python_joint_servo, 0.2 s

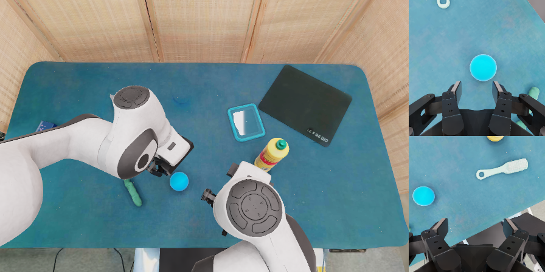R joints 26 -29 5 -160 1 134 10, 316 -66 215, 7 0 -100, -41 -91 -2, 80. L joints 58 17 -72 -139 8 138 58, 441 98 124, -15 -15 -98, -83 56 4, 46. Camera 263 0 860, 35 1 -94, 8 -100 2
right.servo_j([0.460, -0.501, 0.089, -2.789, 0.009, 2.345, 0.172])
right.gripper.move(0.080)
left.servo_j([1.008, 0.291, -1.255, -2.419, 0.136, 2.403, 1.018])
left.gripper.move(0.046)

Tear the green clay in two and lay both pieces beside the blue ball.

right.servo_j([0.576, -0.255, 0.123, -2.680, 0.004, 2.496, -0.045])
right.gripper.move(0.072)
left.servo_j([1.153, 0.405, -1.246, -2.359, 0.136, 2.257, 1.307])
